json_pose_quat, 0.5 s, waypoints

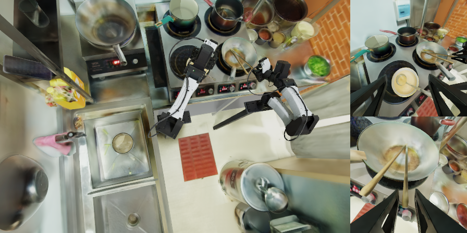R 226 -277 437, 74 18 -65, 39 -90 20, 33. L 265 108 622, 70 -52 -49, -59 -81 0, 83. Camera -212 437 1382, 21 -14 -97, -18 -98 10
{"right": {"position": [0.226, -0.277, 0.437], "rotation": [0.006, 0.879, 0.227, 0.418], "gripper": 0.033}, "left": {"position": [0.265, 0.108, 0.622], "rotation": [0.158, 0.819, -0.268, 0.481], "gripper": 0.083}}

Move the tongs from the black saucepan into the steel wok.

{"right": {"position": [0.197, -0.284, 0.474], "rotation": [0.007, 0.880, 0.228, 0.416], "gripper": 0.034}, "left": {"rotation": [0.158, 0.820, -0.269, 0.481], "gripper": 0.084}}
